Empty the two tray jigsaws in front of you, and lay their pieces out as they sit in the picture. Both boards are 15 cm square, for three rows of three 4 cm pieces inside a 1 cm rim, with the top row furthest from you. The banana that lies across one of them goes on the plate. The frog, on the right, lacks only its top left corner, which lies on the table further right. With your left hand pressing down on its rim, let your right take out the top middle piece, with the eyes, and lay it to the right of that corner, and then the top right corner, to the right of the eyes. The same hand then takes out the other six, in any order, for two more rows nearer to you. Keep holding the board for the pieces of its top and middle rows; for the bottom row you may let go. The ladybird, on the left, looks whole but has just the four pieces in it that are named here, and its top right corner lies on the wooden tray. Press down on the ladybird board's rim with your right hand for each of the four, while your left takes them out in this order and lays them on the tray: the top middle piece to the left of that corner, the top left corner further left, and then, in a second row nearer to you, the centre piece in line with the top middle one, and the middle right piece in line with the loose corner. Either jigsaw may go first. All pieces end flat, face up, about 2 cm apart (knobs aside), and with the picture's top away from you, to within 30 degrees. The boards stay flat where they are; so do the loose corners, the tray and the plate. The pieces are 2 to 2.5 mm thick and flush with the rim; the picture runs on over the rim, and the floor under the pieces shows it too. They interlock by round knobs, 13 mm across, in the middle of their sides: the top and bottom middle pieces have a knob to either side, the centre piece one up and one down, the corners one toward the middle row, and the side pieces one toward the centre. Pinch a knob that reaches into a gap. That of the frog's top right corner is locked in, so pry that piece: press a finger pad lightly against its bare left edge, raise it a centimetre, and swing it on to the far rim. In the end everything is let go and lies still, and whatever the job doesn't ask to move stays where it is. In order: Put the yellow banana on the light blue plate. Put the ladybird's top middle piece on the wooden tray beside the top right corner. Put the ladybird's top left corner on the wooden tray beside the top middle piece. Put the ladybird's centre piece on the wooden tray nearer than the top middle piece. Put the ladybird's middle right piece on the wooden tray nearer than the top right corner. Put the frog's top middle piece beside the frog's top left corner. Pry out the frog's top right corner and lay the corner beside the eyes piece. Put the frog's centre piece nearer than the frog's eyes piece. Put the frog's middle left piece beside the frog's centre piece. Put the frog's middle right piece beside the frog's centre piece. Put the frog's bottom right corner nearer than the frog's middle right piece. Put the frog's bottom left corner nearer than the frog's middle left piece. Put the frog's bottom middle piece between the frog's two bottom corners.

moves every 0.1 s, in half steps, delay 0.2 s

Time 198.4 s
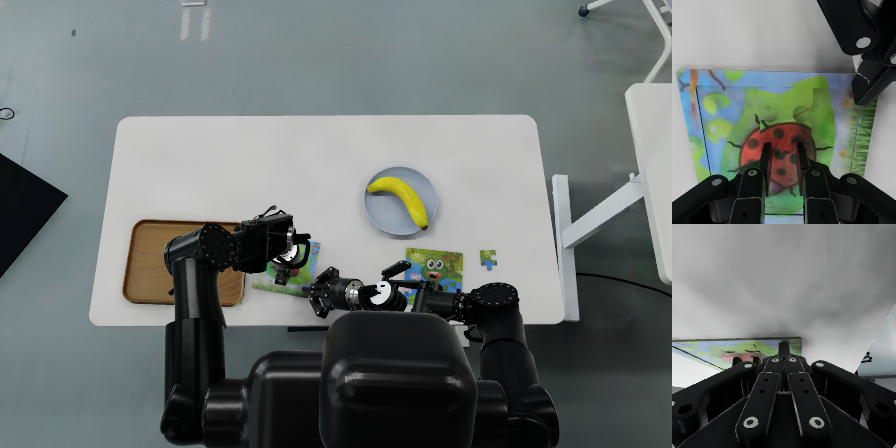C571 R479823315430568521527498596000e578749289 L470824331501600500517500599023e442711309

R514514497 L498502496
R514514497 L498502496
R514514497
R514514497
R514514497 L498502500500500500477
R514514497 L498502500500500500477
R514514497 L498500500500500500488
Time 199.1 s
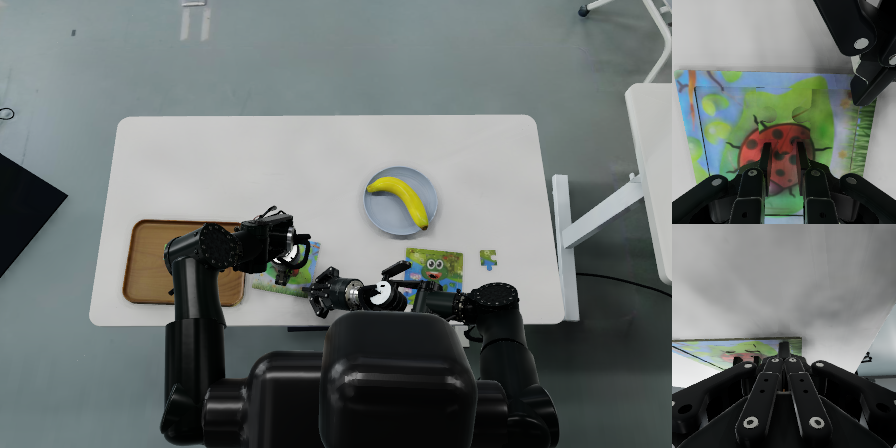C571 R479823315430568521527498596000e578749289 L470824331501600500517500599013e442711309

R514514497 L500500500500500500490
R514514497 L500500500500500500490
R514514497 L500500500500500500490
R514514497 L500496500
R514514497 L500494500
R514514497 L500486502
R514514497 L500482504
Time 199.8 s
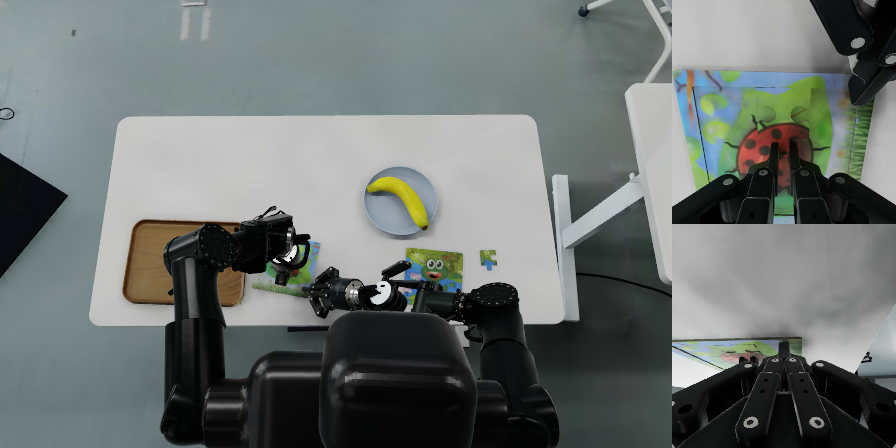C571 R479823315430568521527498596000e578749289 L470823330501600499517500599011e441709309

R514514497 L492464502500496500490
R514514497 L486448501
R514514497 L460458502502494500490
R514514497 L440476501502494500490
R514514497 L426486498500494500490e457472490
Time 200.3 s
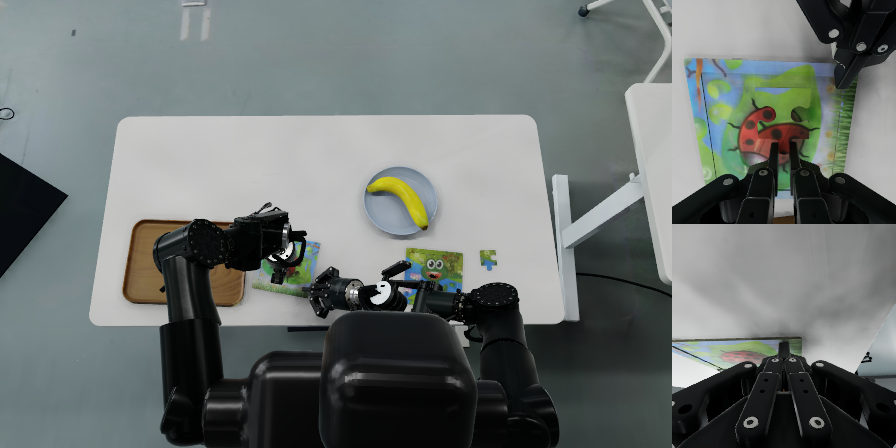C571 R479823315430568521527498596000e578749289 L466816330501600499515500599011e437704309

R514514497 L428490498500494500490
R514514497 L428494498502494500490
R514514497 L426498498502494500490
R514514497 L452498498
R514514497 L454498496500494500490
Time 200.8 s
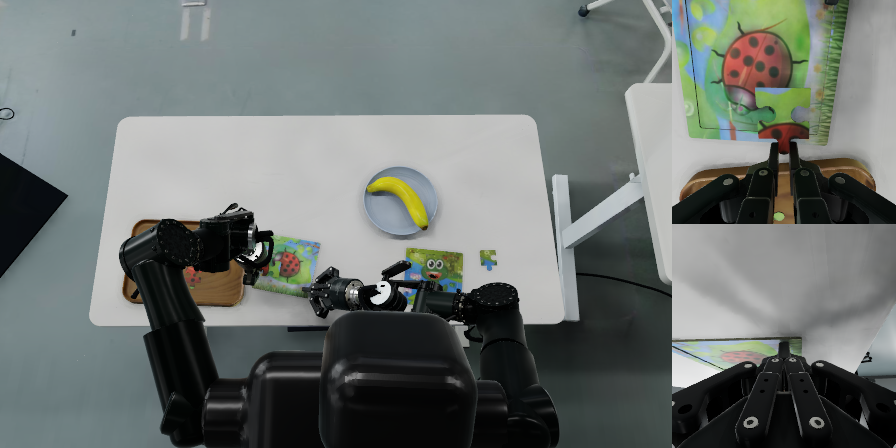C571 R479823315430568521527498596000e578749289 L448814329501600500511500599011e427699306

R514514497 L442498495
R514514497 L422500494500494502490
R514514497 L452500496
R514514497 L452498496500494500490
R514514497 L440498495
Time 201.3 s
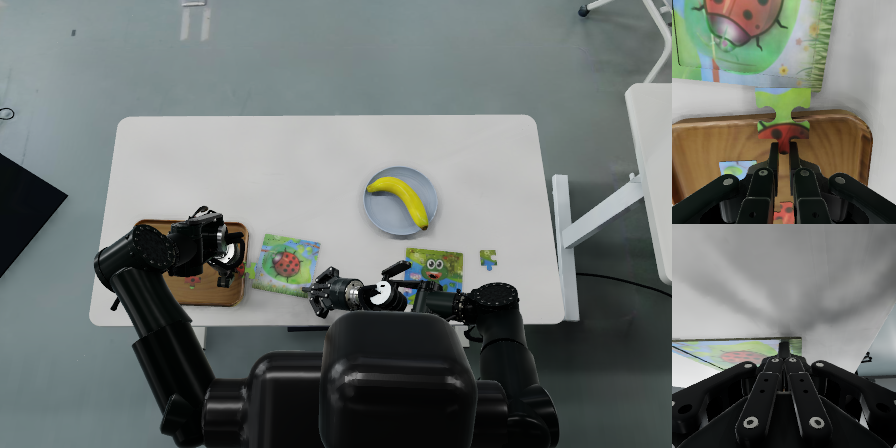C571 R479823315430568521527498596000e578749289 L433814327500600500507500600011e418697302

R514514497 L426500494500494500490
R514514497 L452500498
R514514497 L462506498500494500490
R514514497 L466512498e498508500
R514514497 L462514496498496502490e500508500
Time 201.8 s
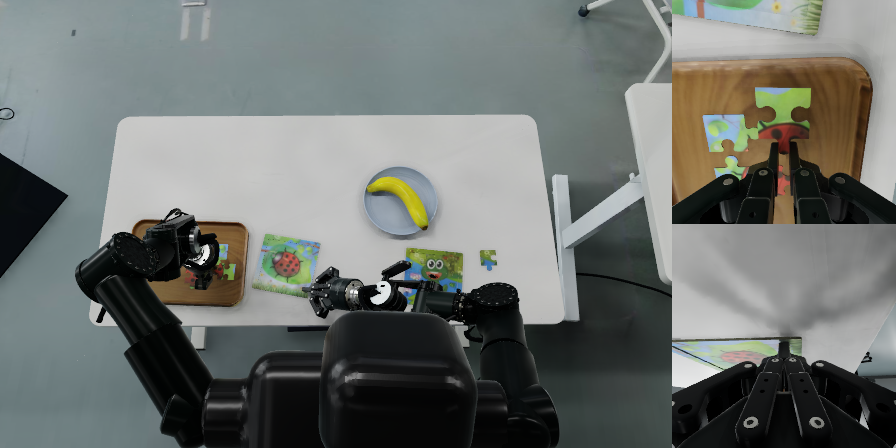C571 R479823315430568521527498596000e578749289 L421815326501600500503500600011e413698299

R514514497 L472512499
R514514497 L482510499500498500490
R514514497 L490512498
R514514497 L494512500
R514514497 L500514502
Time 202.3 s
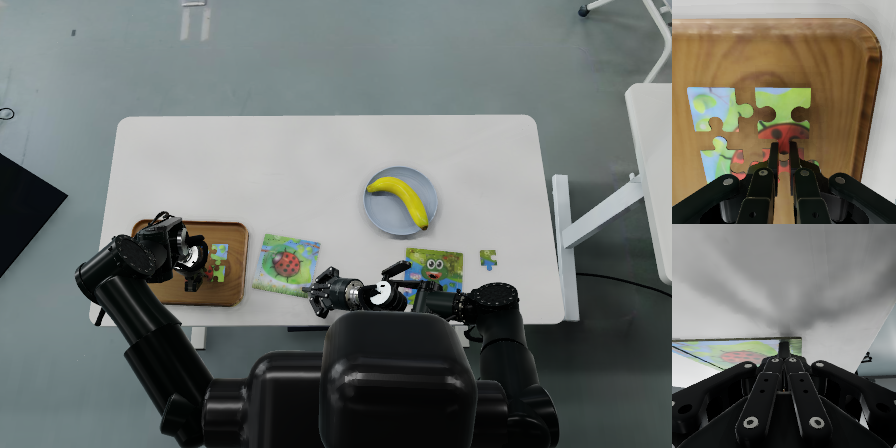C571 R479823315430568521527498596000e578749289 L415818326500600499501501600011e412700299

R514514497 L502514502
R514514497 L504516504502498500490
R514516497 L502512502
R514514497 L502506502
R514514497 L502500504e510498506
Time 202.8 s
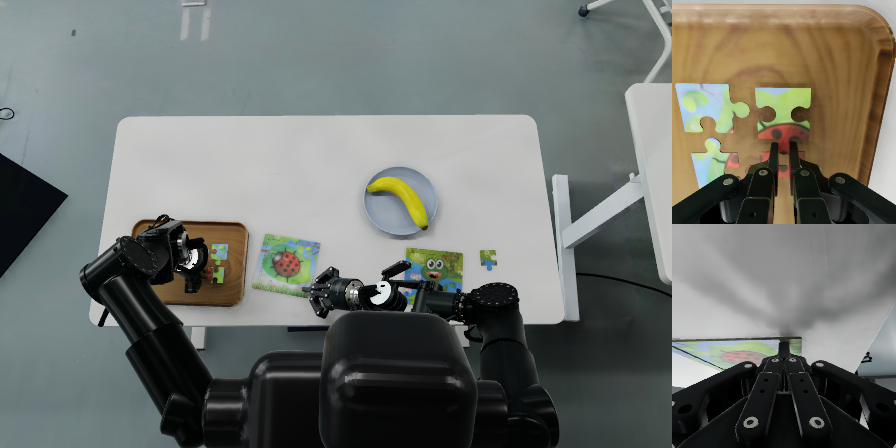C571 R479823315430568521527498596000e578749289 L415822325500600500501500600011e413702299

R514514497 L504498504e510498506
R514514497 L502498506
R514514497 L502498504
R514514497
R514514497
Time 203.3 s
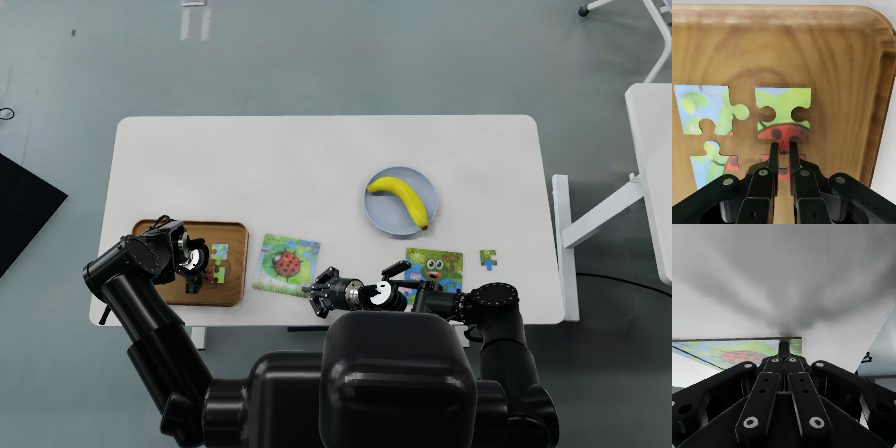C571 R479823315430568521527498596000e578749289 L415822326500600500501500600011e414703300

R514514497
R508508498 L500498500500500500514
R502500500 L502496500500500500510
R502486500498500494500 L506470500500498494508
R504472502498500494500 L508444500499496488500
R510450507498498492500 L534428502503494484500
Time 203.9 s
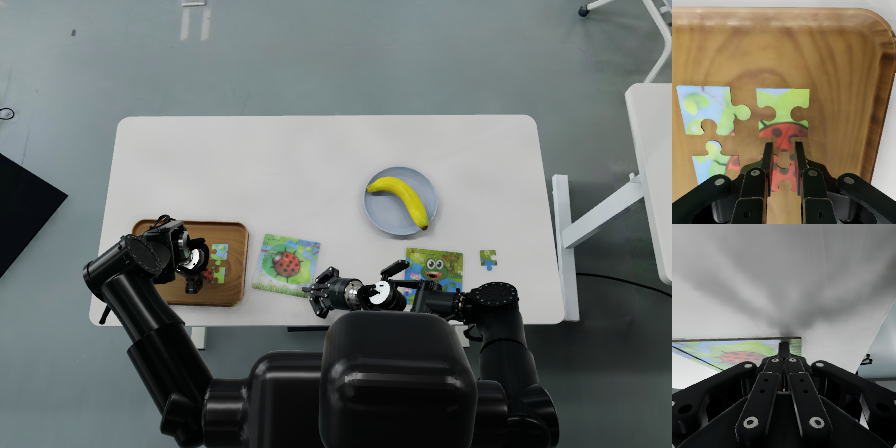C571 R480822314432571520527499596000e579747291 L416818325503600499500501600020e413699299

R521440511500498490500 L564426501505494482500
R529446517502498492500 L578454498503496484500
R537462514500498492500 L576480500503496486500
R543468516498498492500 L574494496501498488500
R527478513 L546496498502500492500
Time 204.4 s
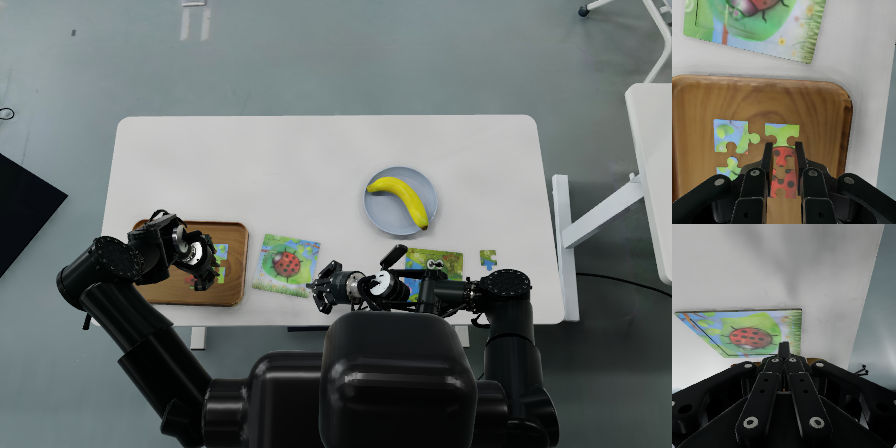C571 R486810316438576517524499597000e583740295 L432807324517599502495499600020e411691296

R533488514500500496500e517464515 L548498498502500492500
R543492512500500494500e521456517 L564500495502496490500
R553492519502498490500 L578500492499498488500
R535494514500500494500 L548502492500500492500
R535498512500500494500 L548502494500498492500
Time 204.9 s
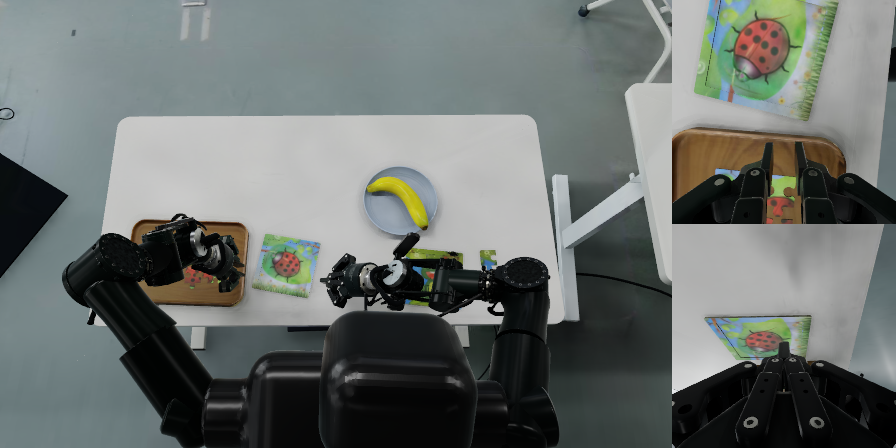C571 R494808318441579515522498597000e588732298 L446806324524597503494498600020e412691297

R543500510498498494500 L562502493500496490500
R553502515498498492500e522460507 L576500492501498486500
R537502514e512466507 L548502494500500492500
R537498516502500494500 L548502492500498492500
R543498514500498494500 L562500495502496490500
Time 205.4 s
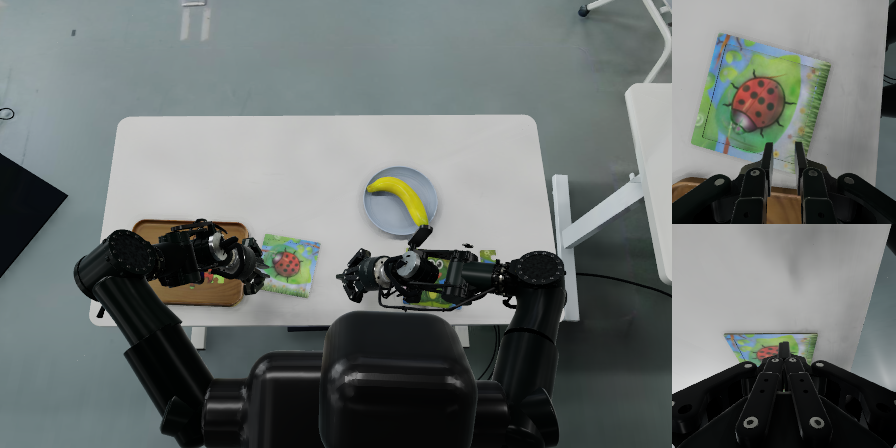C571 R504808321445583513521498598000e593725299 L461806323533594505491498600020e415694300

R553500515500498492500 L576500490501498488500
R537500514500500494500 L548502492500500492500
R537500512500500494500 L548502490500500492500
R545500512498500492500e510468504 L562502493500498490500
R555502517500500492500e512464501 L578500490499498486500
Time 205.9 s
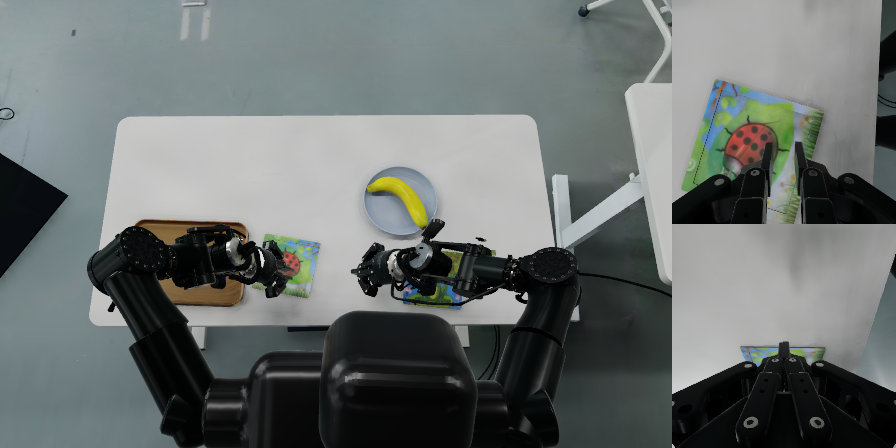C571 R513808323449585511519498598000e596720299 L475806322541591507488498599020e419697302

R535498516 L548502492500498492500
R535498514500500494500 L548502494500498492500
R543498512498498492500 L564500493502498490500
R553500517500500492500 L578500492501498488500
R537500512 L550502492500500492500e508526504
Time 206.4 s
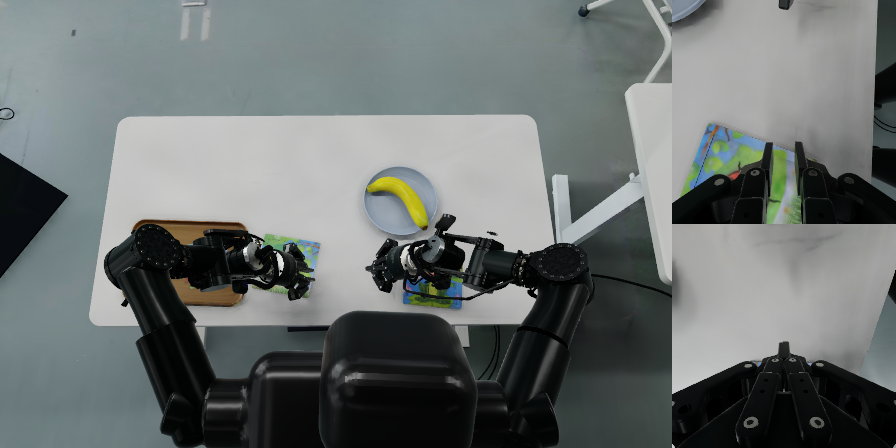C571 R523808325454588509517498599000e599714299 L491806321549587509486498599020e423702305

R537500512500500494500 L548502494500500492500e508528504
R543500514498498492500 L560502495499496488500
R553500517500500492500 L576500490501496486500
R535498512 L550502492502498492500
R535498510500500496500 L550502492500498492500
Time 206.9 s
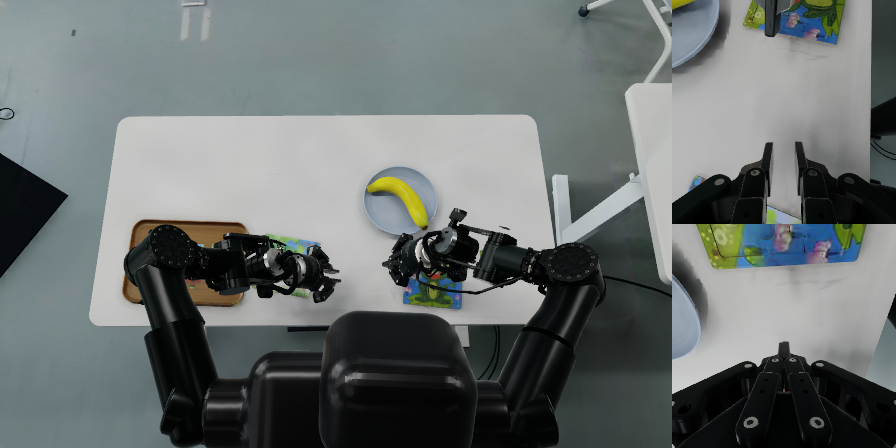C571 R533808328459591508515498599000e601711298 L504806320556582511484498599020e428708306

R543500512498498494500 L562500497500496490500
R553500517500498492500 L576500490499498486500
R535498512 L550500494502500492500
R535498512500500494500 L550502492502498492500
R543500512498500492500 L564500495502496490500
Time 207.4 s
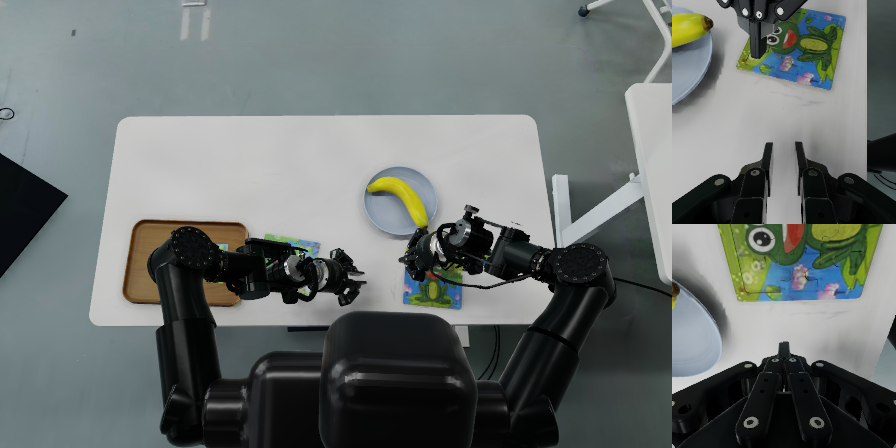C571 R542808330463593507513498599000e603708297 L519806319562577513482499598020e436715307

R551500518500500492500 L578500490499498486500
R535500510 L550500494500500490500e518534493
R528508509500500496500 L548502492500498492500e516538491
R530518509498498494500e488496509 L562504493500496490500
R534524508498498492500e485498511 L574502490499498488500
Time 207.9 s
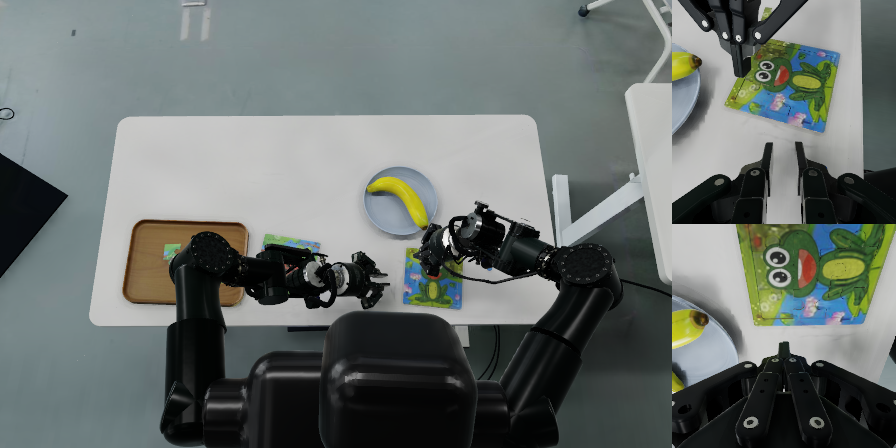C571 R551808333468594506512498599000e604707297 L532806318568572515479499598020e442722307

R518514507 L550502494500498492500
R508514504500498496500 L534516494502498492500
R504520500498498494500 L528528497502496490500e511550477
R504524498498498494500 L524534493500498492500e509552476
R502520498 L520528493498498492500
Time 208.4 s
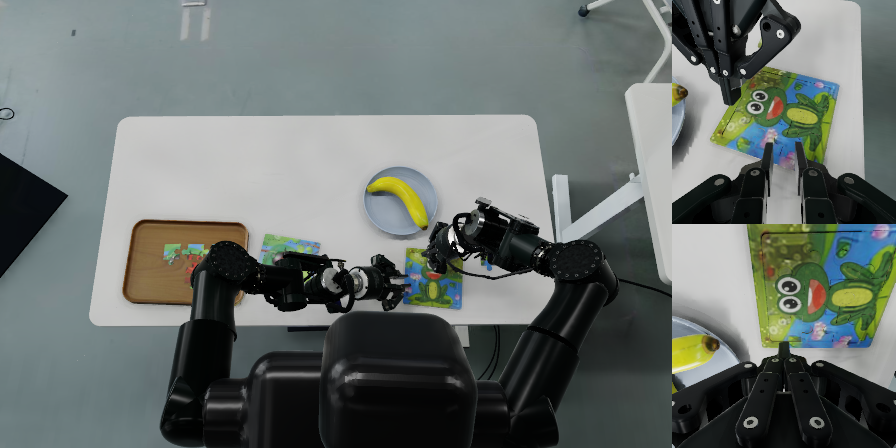C571 R556813334473596504511499599000e601707298 L544808317573566517478499597020e448730304

R502516498498500496500 L516520497500498494500
R502512498e486498507 L508518498
R500510496 L502518496500500498500
R500508502 L500516498e495526484
R498508502 L500518498500498498500e495526482
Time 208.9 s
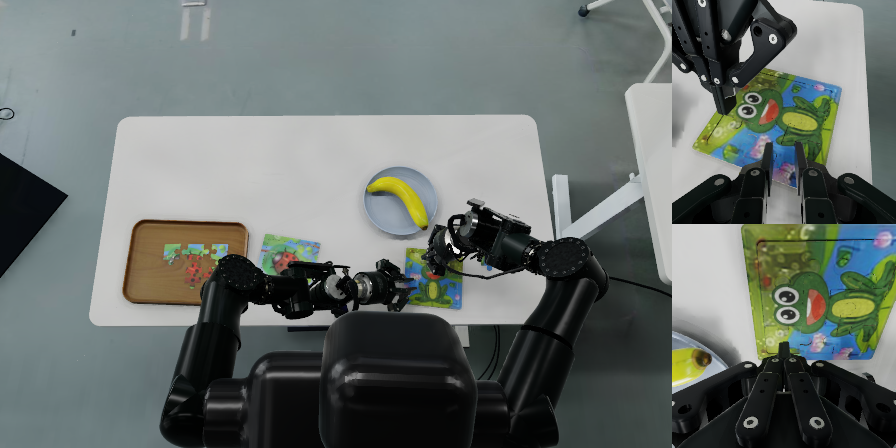C571 R556817334475597503510500600000e598709300 L548814317576562518476501597020e450737300

R500510498 L500518498
R500508498 L500514498
R500506500 L500508498
R500502500
hold
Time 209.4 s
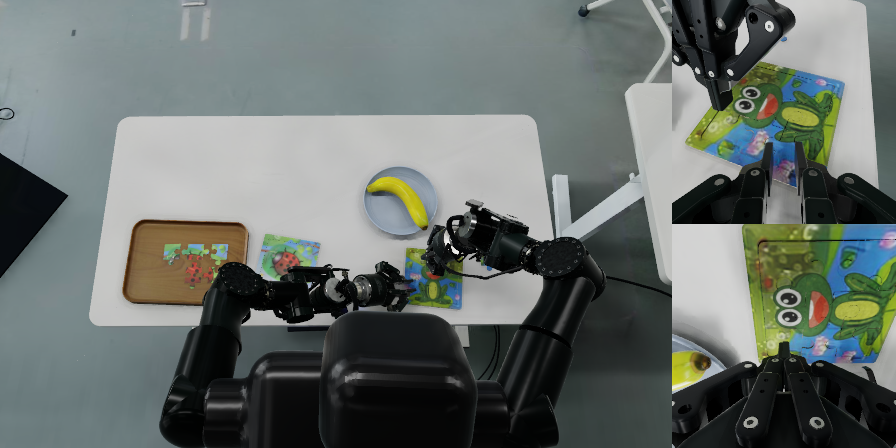C571 R556818334475597503510499599000e597710300 L548817317577561519475501597020e450741298

hold
hold
R500506498500500490520 L500510498500500498480
R498510496497500480520 L500518498500500498480
R488512499497498476516 L496524498498500500490
R488512503499498476500 L496522498
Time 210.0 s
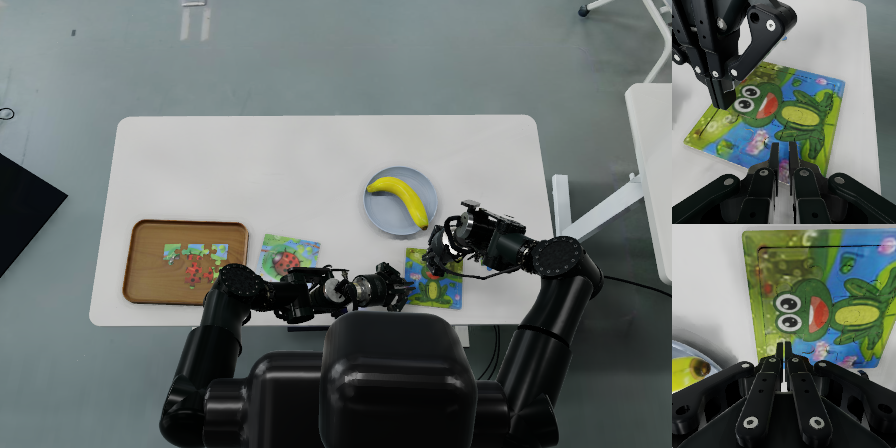C571 R557820333482598502511500599016e595710301 L548819316577561519476501597000e451742297

R490508502499498486500 L496512498
R492508502499500488500 L496508496e491514488
R498512502499500486500e455496514 L494508498e489516489
R494510500499498488500e455494514 L490510500
R496508506502498494500 L490508500
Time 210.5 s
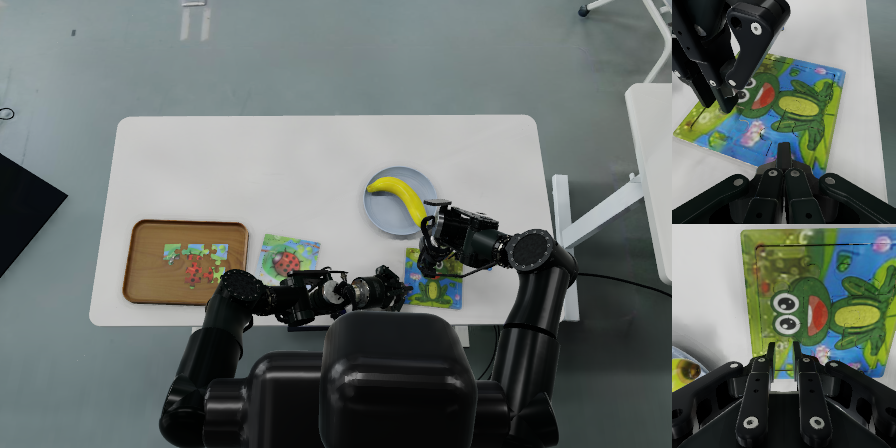C571 R556823333499600500510500599019e586711305 L547822316578561518476502597000e451745295

R496510504 L490510500
R500514500 L488514501
R500510500 L488512501
R500504502e488498503 L488512501
Re490496502 L488512501
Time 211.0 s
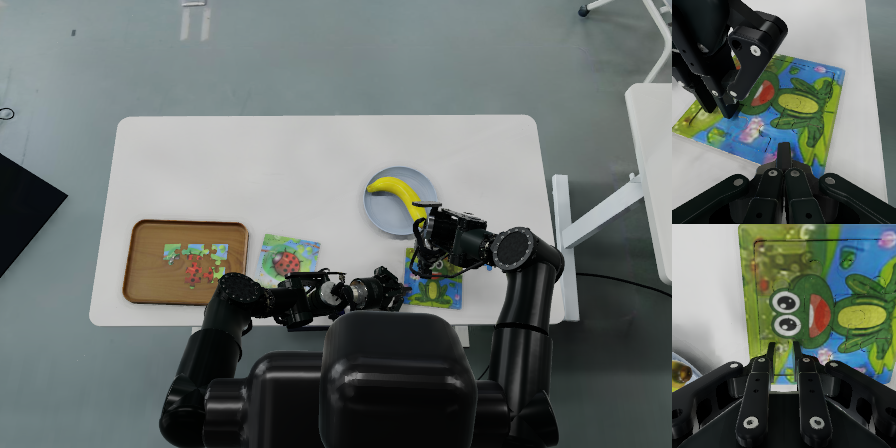C571 R555825334500600500510500599019e581712306 L547822316578559518476502597000e450746294

L488512501
L488512501
L488512501
L488512501
L488512501
R500500500500500498480 L488514501
R500500500500500498480 L486516499
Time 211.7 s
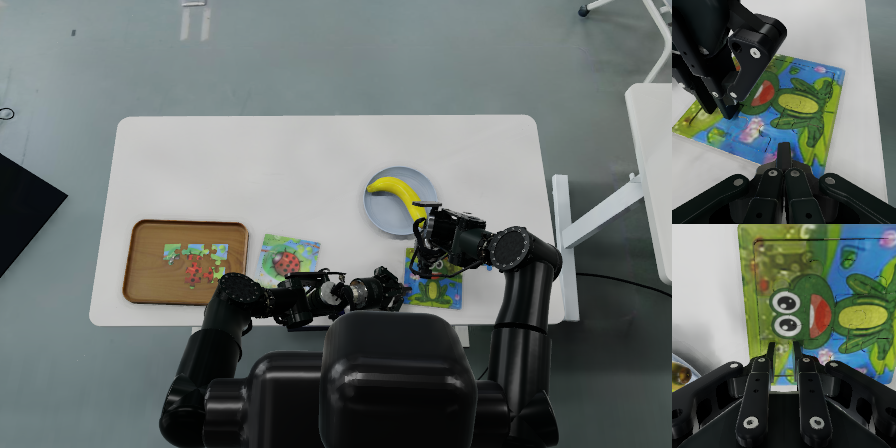C571 R555825334500600500510500599019e580711306 L547822316578559518476502597000e450746294

R500498498500500500489 L486516499
R500494500500500500488 L486516499
R500488500500500500488 L486516501
R500482502 L486516501
R512470501e502464502 L486516499
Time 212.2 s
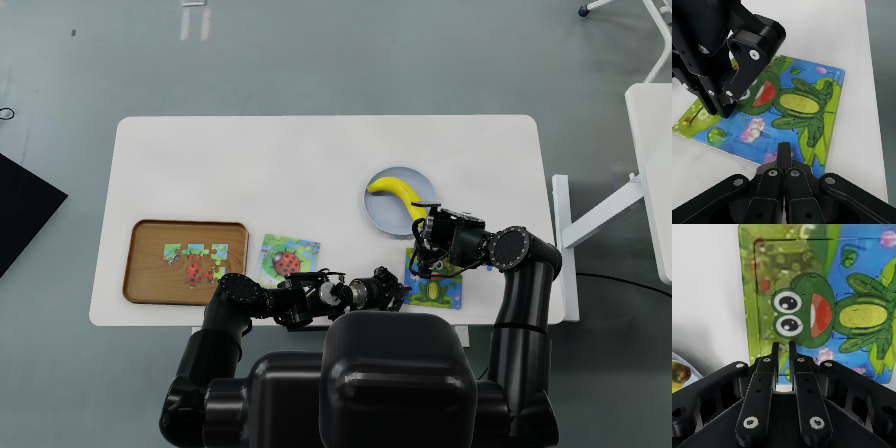C571 R555824333501600500510500600012e581709306 L547822316579559518476502597000e450746293

R522460503500498500490e508452500 L486516499500500506500e492510490
R551470512 L486516501500500506500e489512489
R567488509 L486516499498498506500
R572498504502500498490 L486516501498498506500
R570498503500498500490 L486516499
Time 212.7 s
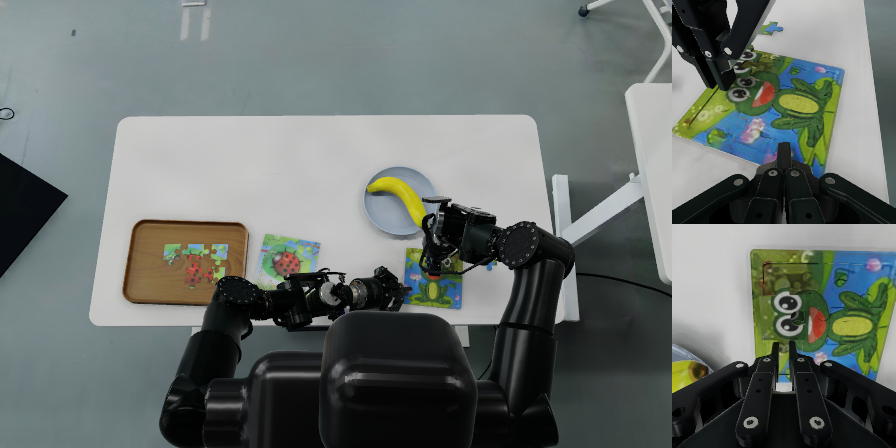C571 R565818334501600500508499600012e585703305 L547822316579559518477501597000e449747293

R572498502 L486516499
R574498504500500500490 L486516499
R574500504 L486516499
R578500504500500498490 L486516499
R576500502 L486516499
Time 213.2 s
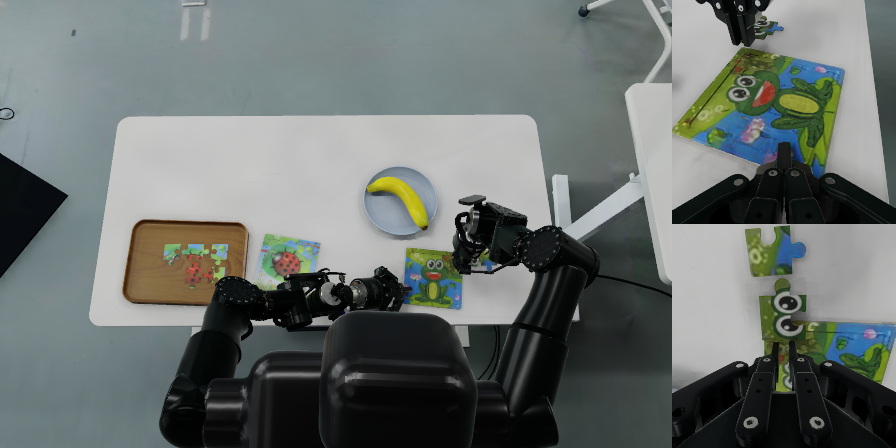C571 R580818335500600500505500600012e592703303 L547822316579559518477501597000e449748292

R574500502502498500490 L486516499
R574500502 L486516499e492510490
R570500503e514504493 L486516499e492510490
R544500502e502502500 L484516499
R534506502500498498490 L484516499
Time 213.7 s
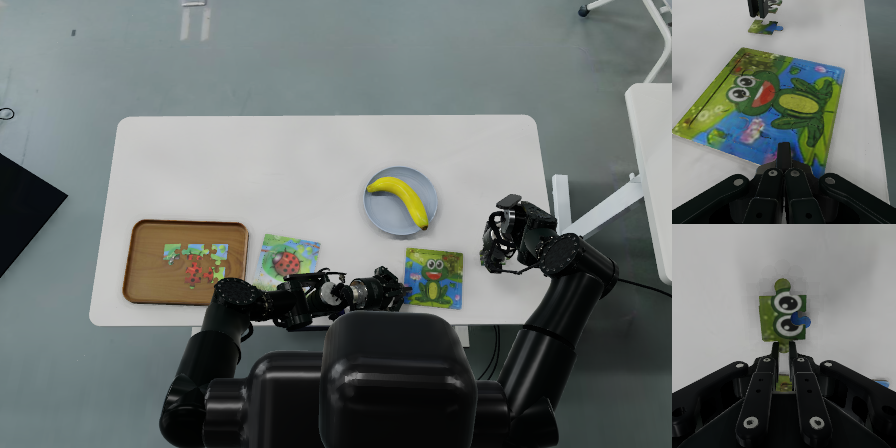C571 R598818335500600501503499600012e598704300 L547822316579559518477501597000e449748292

R528510503 L486516499
R532512500 L486516501
R528510499 L486516501
R524508499500500498490 L486516501
R514510499 L486516501
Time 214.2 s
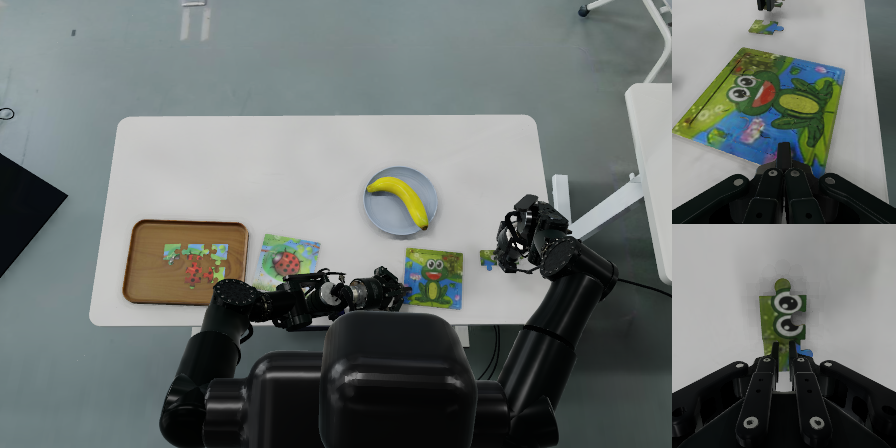C571 R605820336500600501502499600012e599707299 L547822316579559518477501597000e449749291

R506514500 L486516501
R500516498 L486516501
R498516500 L486516501
R496514502e484512507 L486516501e494510490
R496508502e486506507 L486516501e494510490
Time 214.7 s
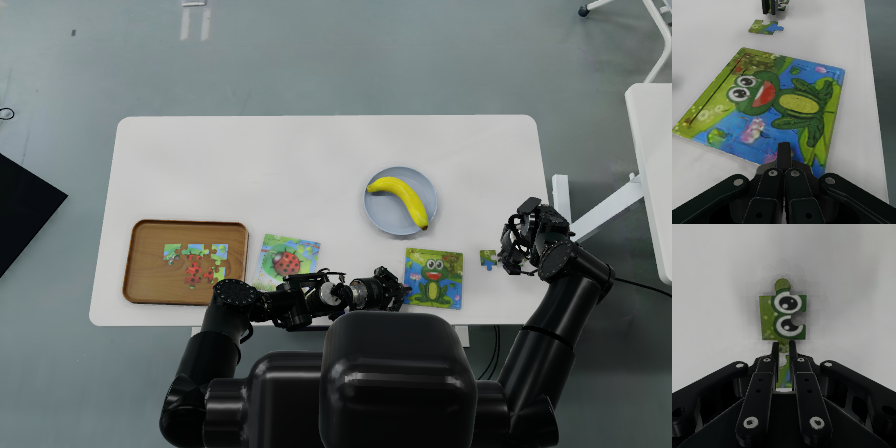C571 R607823335501600500502500600012e599709299 L547822316579559518477501597000e448749291

L486516499
R498498506 L486516499
R498498504 L486516499
L486516499
L486516499
L486516499
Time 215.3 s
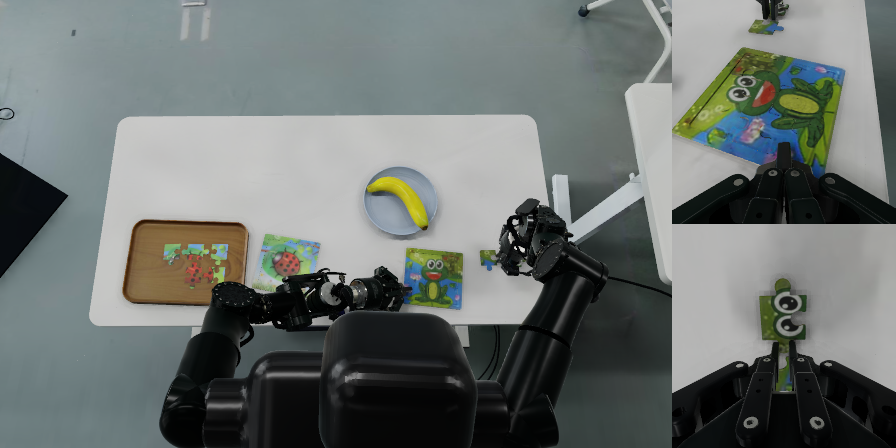C571 R607824335501600500502500600012e598711300 L547822316579559518477501597000e448750290

L486516499
R500498500500498500540 L484518499
R500496500500498500540 L482520499
R500486500500490500540 L482520499
R500476500500480500522 L482520499
R496474500500472500509 L482518499498498506500
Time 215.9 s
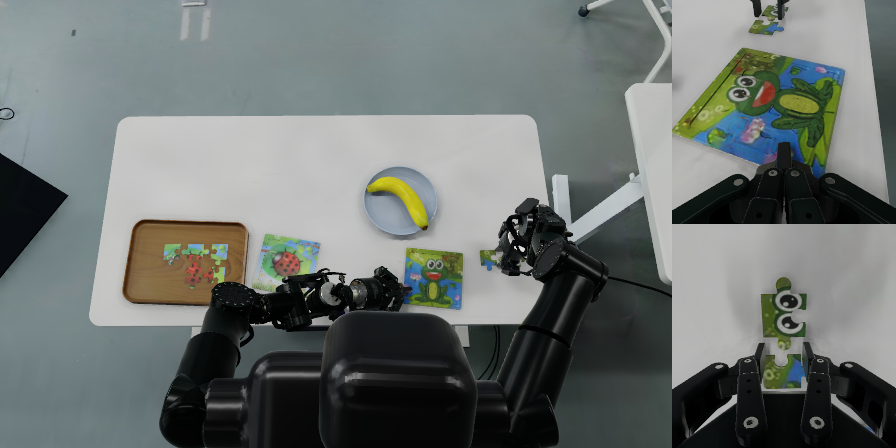C571 R606823336501600500496500600055e597708300 L547822316579559518476501597000e448750290

R490476500500466500500 L482518499498498506500
R478482499500464500500 L482520499498498506500
R470488497500464500500 L484520499498500506500
R462494496500462500500 L484520499498500506500
R460498496500462500500e463484516 L482520499498498506500
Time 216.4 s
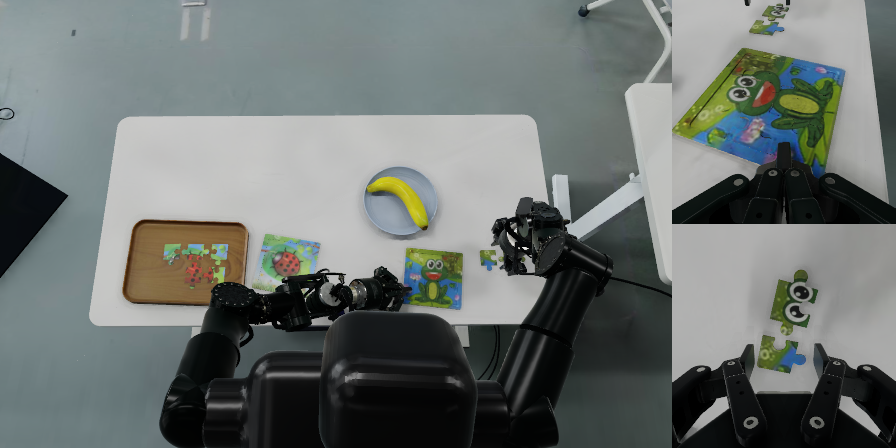C571 R602818335501600501466500594060e594703302 L547822316579558518476501597000e448750290

R458498496500462502500e461486516 L482518499498498506500
R460498496498462500500 L484518499498498506500
R460500496498462500500 L484520499498500506500
R460500494500462500500 L484520499498500506500
R460500494500462500500 L484520499498498506500
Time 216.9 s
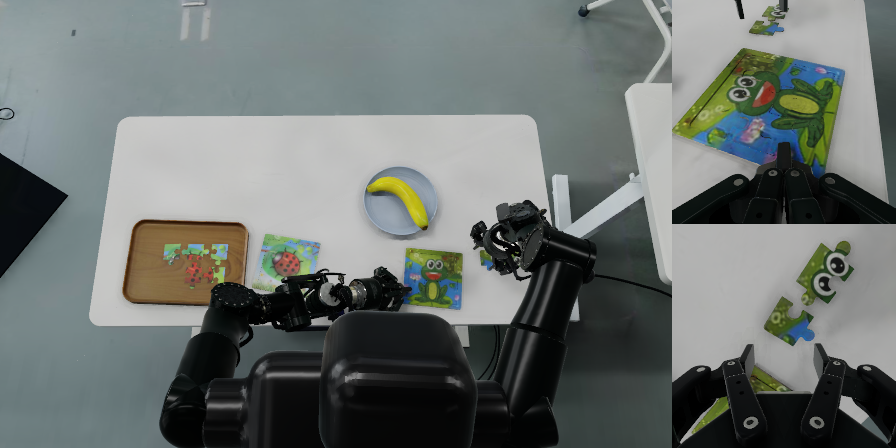C571 R593818335500600501439499579060e588700304 L547822315579558518476502597000e448750290

R460498494500462500500 L484518499498498508500
R460500496500464500500 L484518499498498508500
R460500494498464500500 L484520499498500506500e496508492
R464502494498462500500 L484520499498500506500e494508490
R466504496500462500500 L484520499496498506500
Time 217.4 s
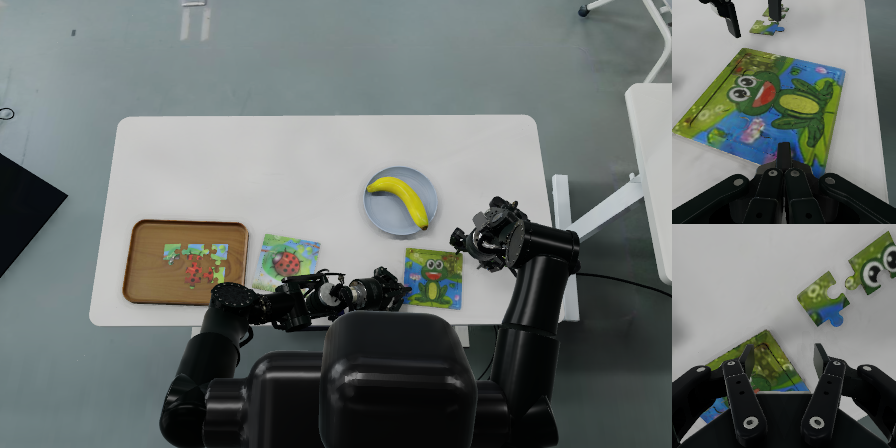C571 R582818334500600501414499551060e580698306 L547822315579558518477501597000e448750290

R474512495500462500500 L482520499498498506500
R480518495500462500500 L482520499498498508500
R490524494498464498500e502522502 L482520499498498508500
R494524494498464498500e508524500 L484518499498500506500
R496522496500478502500 L484518499498500506500
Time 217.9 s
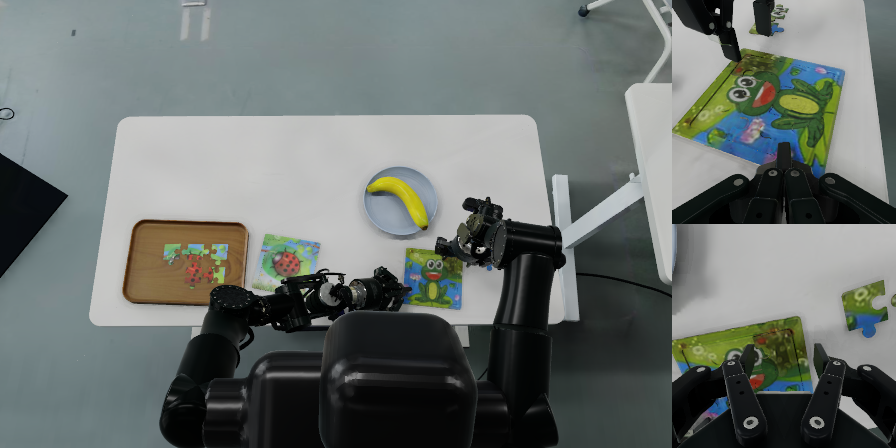C571 R577821334500600501402500522060e576700307 L547822316579558519476501597000e447751289

R500520496500492502500 L482520499498498506500
R502518498500496500500 L482520499498498506500
R502514500 L484518499498500506500
R506508498 L484518499498500508500
R510504498 L482520499498500508500
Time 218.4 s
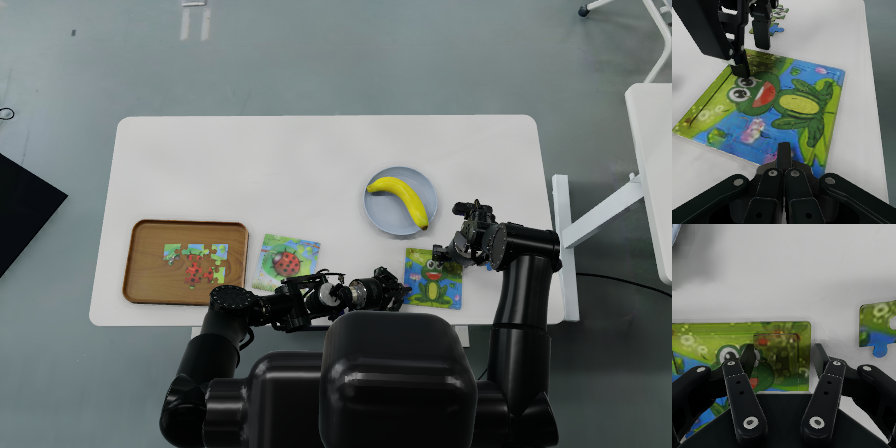C571 R576826334499600501401499511060e578704307 L547822315579558518476501597000e447751289

R514502495e520504497 L482520499498498506500
R514502497e522504495 L484518499498498506500
R510502498 L484520499498498506500
R508500498 L484520499498500506500
R508500498 L484518499498500506500
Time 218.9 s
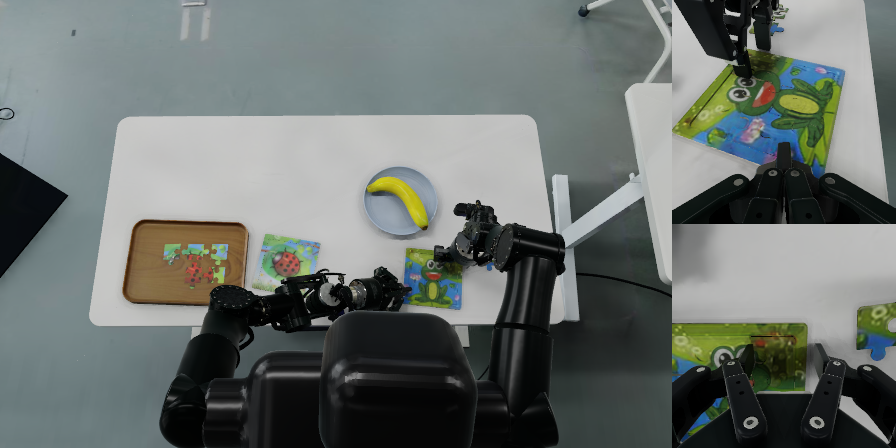C571 R577826333499600501401499510061e580705307 L547822315579558518476501597000e447751289

R508500498 L482520499498498508500
R508500498 L482520499498498508500
R506500500 L482520499498500506500
R504500500 L482520499498500506500
L482520501498498508500
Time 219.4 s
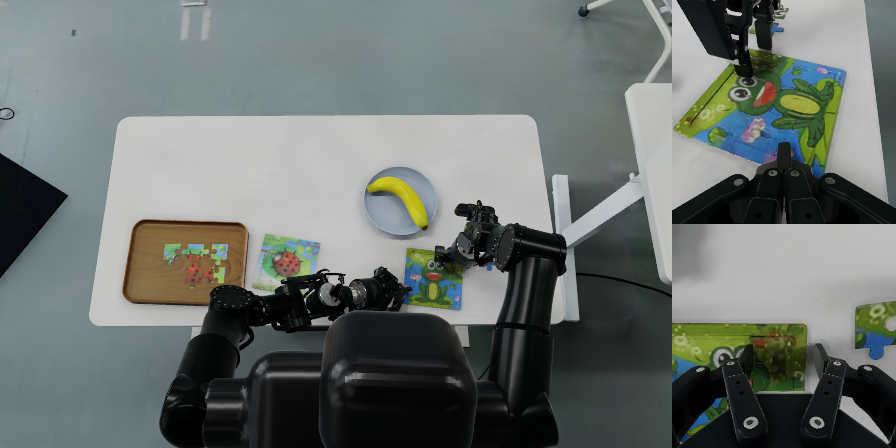C571 R578826333499600501401499511061e580705307 L547822315579558518476502597000e447751289

L482520501498498508500
L482520501498498506500
L482520501498500506500
R502498500 L482520501498500506500
R502496500 L482520501498498508500
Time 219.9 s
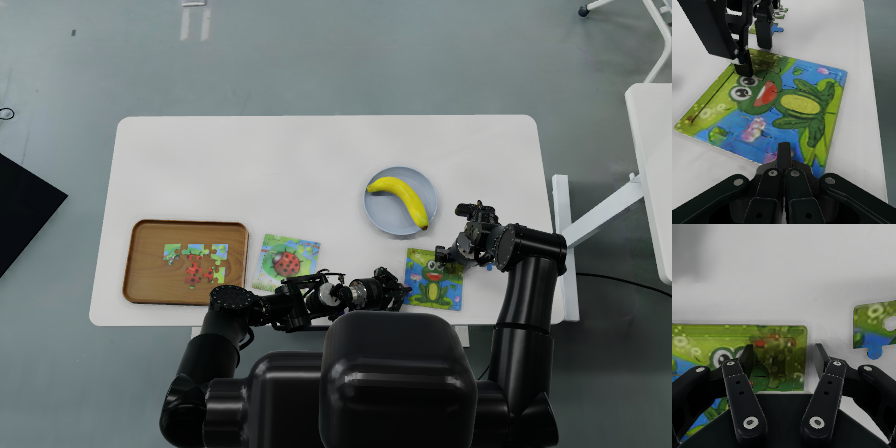C571 R578826333499600501401499511061e580705307 L547822315579558518477502597000e447751289

R502494500 L482520501498498508500
R500490502 L482520501498498508500
R502490502 L482520501498498508500
R502490502 L482520501498498508500
R502492502 L482520501498498506500
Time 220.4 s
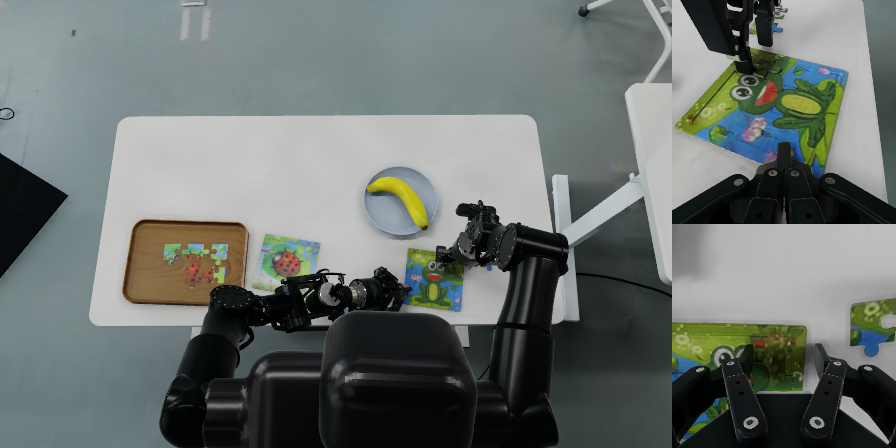C571 R578825333499600501401499511061e580704307 L547822315579558518476502597000e447751289

R502492502 L482520501498498506500
R502494500500504500500 L482520501498498506500
R500496500500512500500 L482520501498498508500
R500498502500516500500 L482520501498498508500
R498500504500516500500 L482520501498500508500
